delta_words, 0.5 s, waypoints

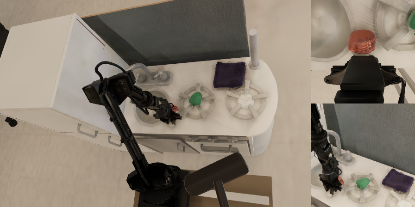R -266 823 257, 0 100 -7, 99 -1 -13, 14. Camera 845, -35 87 35, 93 37 0

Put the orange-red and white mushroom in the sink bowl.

R left 5 up 49 away 5 tipaway 0 close 7
